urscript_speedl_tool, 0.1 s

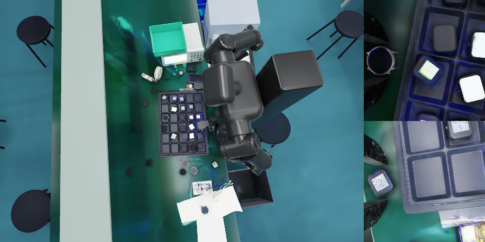R 214 1469 552, 0 100 0, 10 0 100, 57. L 231 1466 320, 0 100 0, -24 0 97, 58. Camera 1483, 1 97 24, 100 -1 0

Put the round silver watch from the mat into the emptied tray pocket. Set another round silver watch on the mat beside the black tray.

speedl(in_tool([0.000, 0.000, 0.000, 0.00, 0.00, 0.00]), a=5) # right
rq_move(116) # right
speedl(in_tool([-0.001, -0.004, -0.072, 0.04, -0.05, -0.01]), a=5) # left
rq_move(98) # left
